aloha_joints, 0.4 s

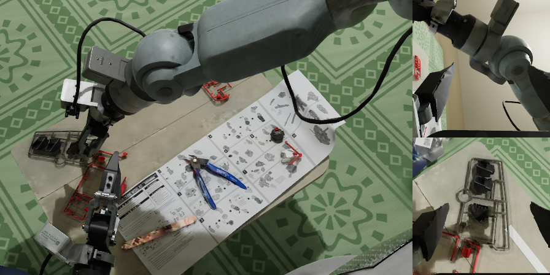R joints 19 77 -81 72 89 -24 7, 578 154 60, 35 53 -77, 83 -55 0, 82. L joints 47 -16 40 -115 -135 -18 44, 396 128 230, 76 -65 8, -15 -6 99, 75. Camera 52 183 950, 39 -23 -89, -51 -86 0
[0.820, -0.281, 0.703, -2.009, -2.349, -0.316, 0.768, 0.82, 0.331, 1.352, -1.421, 1.259, 1.559, -0.412, 0.118, 0.89]

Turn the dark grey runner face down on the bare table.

[0.820, -0.281, 0.703, -2.009, -2.349, -0.316, 0.768, 0.82, 0.331, 1.358, -1.427, 1.247, 1.548, -0.409, 0.095, 0.89]
